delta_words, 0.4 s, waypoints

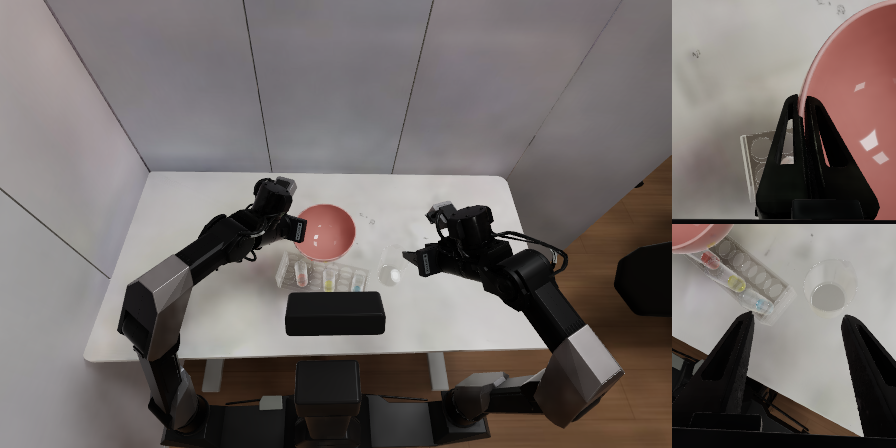R 187 676 366, -41 73 55, 89 19 42, 53. L -71 744 479, 39 69 61, 90 -16 -40, 6. Camera 965, 2 84 53, 100 -3 0

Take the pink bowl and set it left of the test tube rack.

R open 1 L left 146 down 10 near 42 tipnear 2 ccw 13 close 6
